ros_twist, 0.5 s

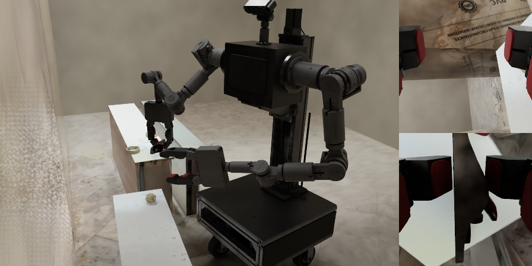R 236 -696 519, 0 -1 -100, -61 80 0, 28. L 489 -150 664, 46 -86 -20, -12 17 -98, 106. Base. Camera 1194 1135 1357, -53 -77 -34, -82 57 0

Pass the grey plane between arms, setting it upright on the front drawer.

right_twist: {linear: {x: 0.001, y: 0.002, z: 0.007}, angular: {x: 0.01, y: 0.00, z: 0.00}}
right_gripper: {position: 0.010}
left_twist: {linear: {x: 0.000, y: 0.000, z: 0.000}, angular: {x: 0.00, y: 0.00, z: 0.00}}
left_gripper: {position: 0.106}
cmd_vel: {linear: {x: 0.000, y: 0.000}, angular: {z: 0.000}}
